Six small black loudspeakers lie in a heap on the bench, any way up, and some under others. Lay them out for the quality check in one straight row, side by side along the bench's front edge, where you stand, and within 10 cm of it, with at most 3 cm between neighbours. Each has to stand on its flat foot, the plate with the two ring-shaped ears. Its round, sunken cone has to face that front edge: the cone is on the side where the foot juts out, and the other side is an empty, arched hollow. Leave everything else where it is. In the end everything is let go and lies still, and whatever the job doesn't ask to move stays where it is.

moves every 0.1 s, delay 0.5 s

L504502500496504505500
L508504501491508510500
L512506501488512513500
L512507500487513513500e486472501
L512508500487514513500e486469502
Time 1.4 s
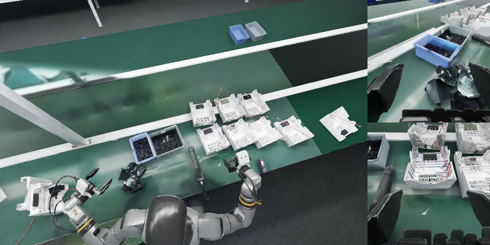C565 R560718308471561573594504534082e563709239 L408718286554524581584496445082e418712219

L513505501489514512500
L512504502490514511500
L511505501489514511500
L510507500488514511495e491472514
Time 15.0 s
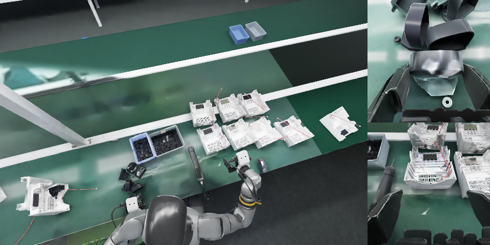C565 R560718308471561573594504534082e563709239 L437754261475564573596508526070e423696202

L502490493
L505481484
L507473483501502500500
L509471487502505500500
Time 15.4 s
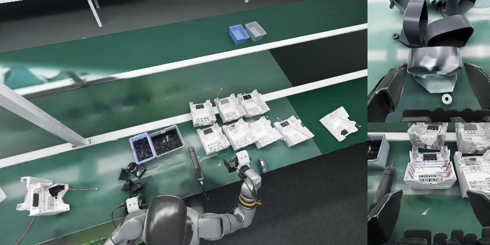C565 R560718308471561573594504534082e563709239 L438754261475563573596507526071e423695201

L507470496502511500500
L505470503503516501500
L503475509503520501500
L501480511503521501500
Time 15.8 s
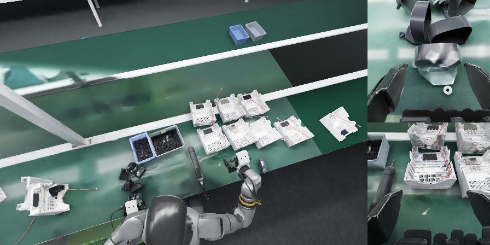C565 R560718308471561573594504534082e563709239 L438750257474564572596508527071e423690201

L500488511502522501506
L498494510502521502506
L495498510501521503500
L494500509500521503500
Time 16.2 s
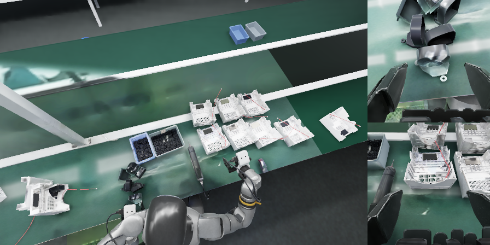C565 R560718308471561573594504534082e563709239 L440739254487564575599509510071e419676207

L493500509500521503500
L492499510501521503500
L491499510500521504500
L490499511500521504500
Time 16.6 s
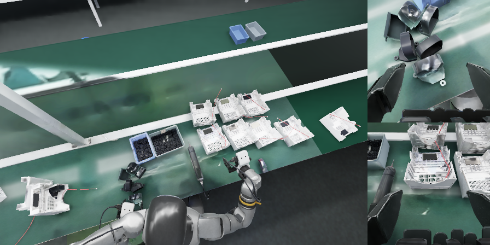C565 R560718308471561573594504534082e563709239 L440736257508565576598510481076e414668219

L488499511499521505500
L487499511498521505500
L485500511497521506500
L484500511497520506500e503496495
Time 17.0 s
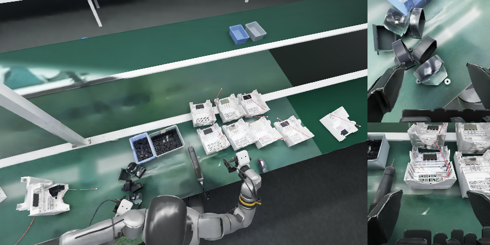C565 R560718308471561573594504534082e563709239 L439736258526567569589510456076e413664227

L482500511497520507500e502498492
L480501511496519508500
L480501510495519508500
L479500514496519508500
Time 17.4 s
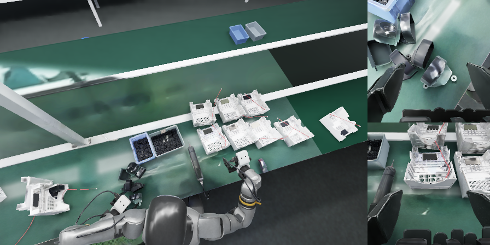C565 R560718308471561573594504534082e563709239 L437736261542571557574510433076e414661229

L478499516496518508500
L478499518496518509500e495509505
L477500519497517509500e494512507
L477503521497517509500
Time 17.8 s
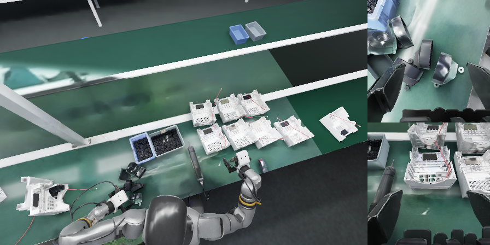C565 R560718308471561573594504534082e563709239 L435736264550575543556510418076e414660229

L480507517498513508500
L483508516501508507500
L485507513502505506500
L487506512502503504500
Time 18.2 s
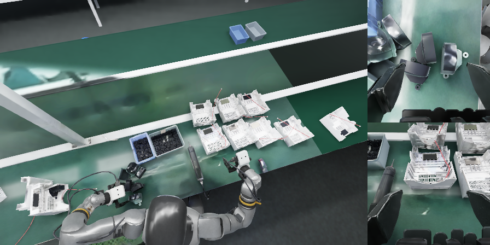C565 R560718308471561573594504534082e563709239 L430738268554581521529505405076e412664233

L488503513503503504500
L489503512503502504500
L489503511502502504500
L490503512502502503500
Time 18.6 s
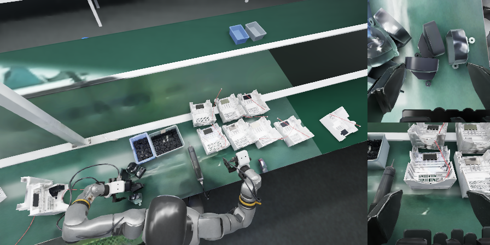C565 R560718308471561573594504534082e563709239 L427741270553584510516501401076e410668237

L490501512503501503500
L491497511504500503500
L492495510504499503500
L493495510504499502500
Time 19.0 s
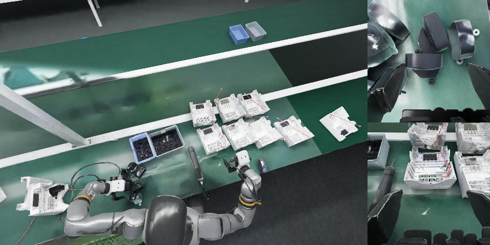C565 R560718308471561573594504534082e563709239 L426745271552586505510500401076e410671240

L493495510504499502500
L493495510504499502500
L495496507503499502500
L496498504
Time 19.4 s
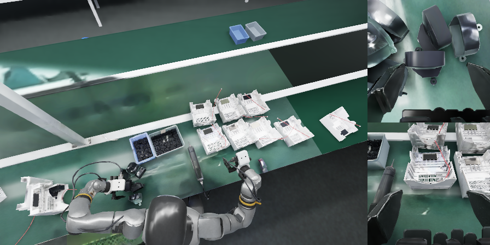C565 R560718308471561573594504534082e563709239 L425746272551586503507499400076e410673242

L498499503
L499499502
hold
hold
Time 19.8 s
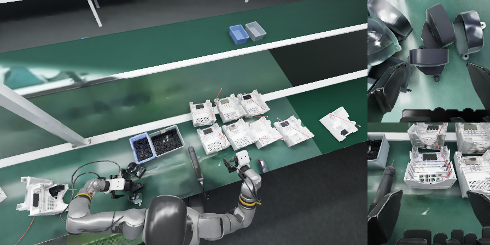C565 R560718308471561573594504534082e563709239 L424745274550587505507502400076e410673242

hold
hold
L503510501499499500500
L506520502498498501500
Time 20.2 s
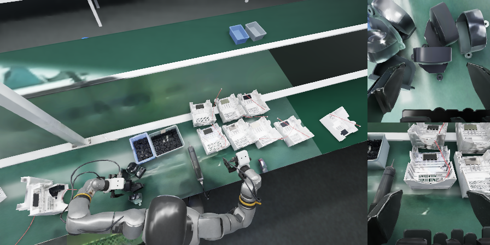C565 R560718308471561573594504534082e563709239 L424745274549587506508503400076e410673242

L507525501498498501500
L506525498497499502500
L506521498
L506518498
L502511497
L500506497
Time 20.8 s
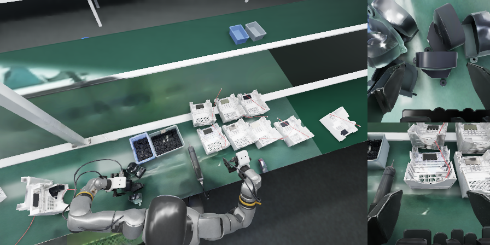C565 R560718308471561573594504534082e563709239 L426750276549587507509502400076e409675244

L499503497
L499503496
L500503496499500500460
L500503496499500500460
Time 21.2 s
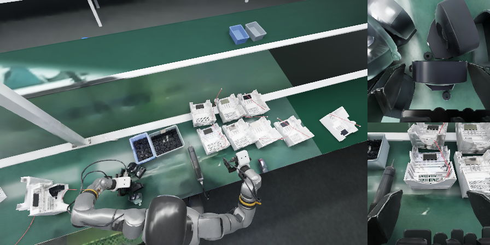C565 R560718308471561573594504534082e563709239 L428755276549587506510501400076e410678247

L501501497499500500460
L500501498499500500460
L500501498499500500460
L500501498499500500460
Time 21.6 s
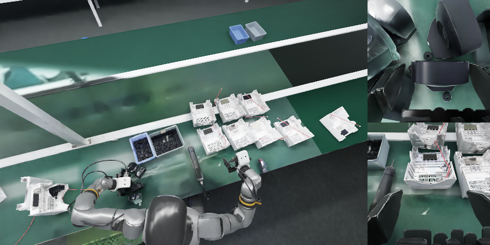C565 R560718308471561573594504534082e563709239 L428756276548588506510501401062e410678247

L500494498
L500487498
L501477500
L502470505
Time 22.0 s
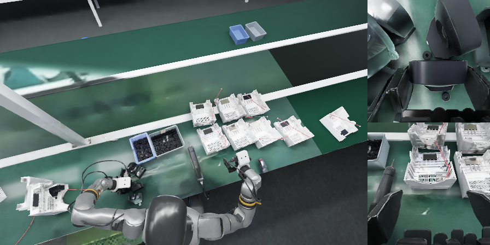C565 R560718308471561573594504534082e563709239 L428756276548587506510501401058e410678247

L503465506
L503462506
L504474506
L504486506
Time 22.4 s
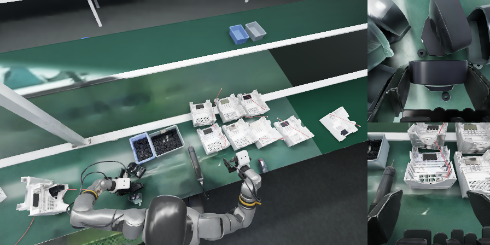C565 R560718308471561573594504534082e563709239 L427753274547588504510499401058e410676245

L504494505
L502495506
L501495506
L501495506
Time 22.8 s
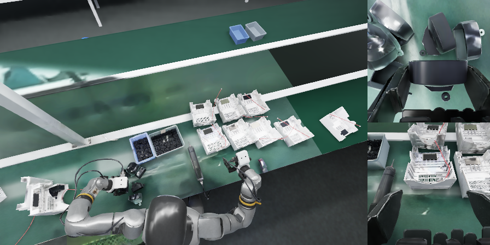C565 R560718308471561573594504534082e563709239 L427743274547588504510499401058e410671240

L500497505
L500498503
L500499502
hold
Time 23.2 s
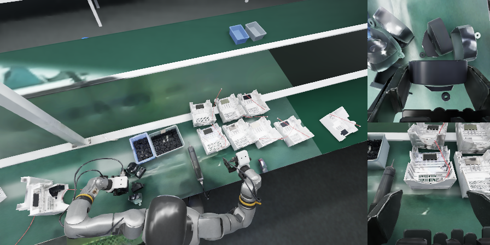C565 R560718308471561573594504534082e563709239 L428742274548588503510499400058e410670239

hold
hold
L499498497499493502490
L497497494497486504490
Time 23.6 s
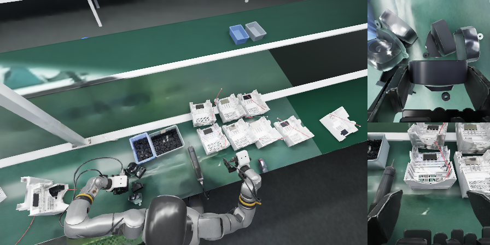C565 R560718308471561573594504534082e563709239 L428741275548588505510500401058e410670239

L497498492496480504490
L497500491496479504490
L496501490496478504490
L496502489496478503490
L497503489496477503490
L496503488496477502490
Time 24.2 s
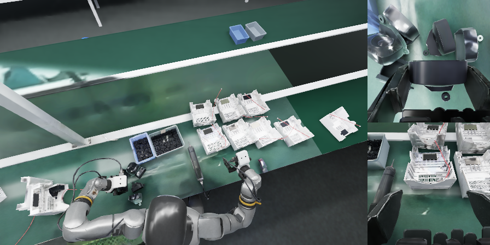C565 R560718308471561573594504534082e563709239 L427740274545589509520500402058e411668236

L496503487495477502490
L496503487496477502490
L496504486497477501490
L496504485497477501490
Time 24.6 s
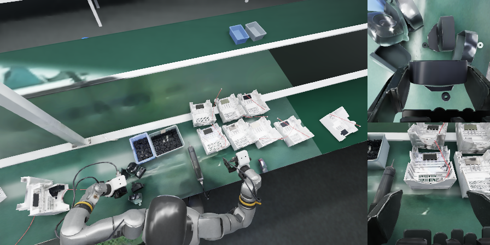C565 R560718308471561573594504534082e563709239 L425739272536591519549499413058e413663232

L496504485497477500490
L496503485498477500490e505498487
L496503485498476500490e505499486
L496504485498476499490
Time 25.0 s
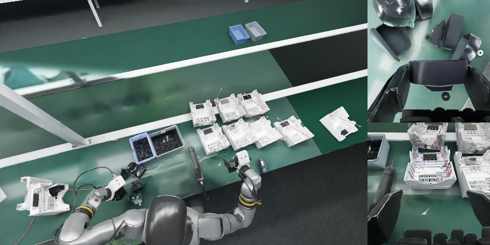C565 R560718308471561573594504534082e563709239 L424739270529592525568499427058e414660229

L497505484498477498490
L497504485500477498490
L497503486501477498490
L497503486501478497490
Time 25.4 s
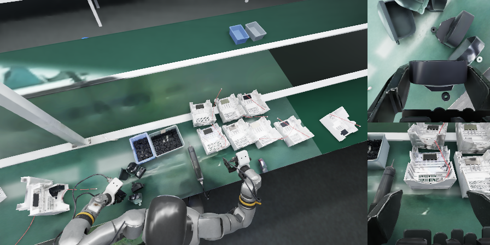C565 R560718308471561573594504534082e563709239 L421738266518592534588501452058e417659224

L498503486501478497490
L498503486502478497490
L498506486503478496490
L498510486503478496490
